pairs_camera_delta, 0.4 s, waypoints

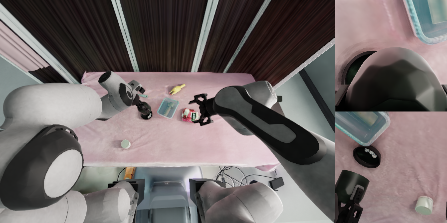R 124 4 658, -60 21 77, 18 98 -13, 85. L -152 -25 838, 35 38 86, 71 49 -51, 68. Camera 877, 0 -42 -91

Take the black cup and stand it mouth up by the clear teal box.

R: position x=-59 y=-27 z=+41 rotation rx=+6.6 ry=-18.3 rz=+0.4 | L: position x=+9 y=-14 z=-27 rotation rx=+1.4 ry=+20.6 rz=-8.3 grip=-40
